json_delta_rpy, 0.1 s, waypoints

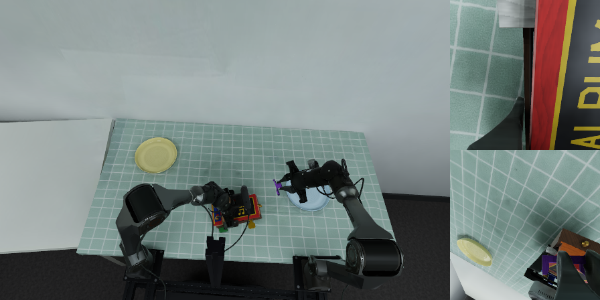R 259 -176 169, 17 50 -85, -85 -36 -39, 16. L 189 -10 41, 7 -31 -95, -99 -16 -2, 87. Camera -141 30 1025, 53 1 -85, 6 -100 3

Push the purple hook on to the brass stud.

{"right": {"position": {"x": 0.1, "y": -0.8, "z": 0.7}, "rotation": {"roll": -0.5, "pitch": -0.3, "yaw": 0.1}, "grip": 0.01}, "left": {"position": {"x": 7.2, "y": -9.4, "z": 18.7}, "rotation": {"roll": -3.5, "pitch": -2.1, "yaw": 1.3}, "grip": 0.74}}
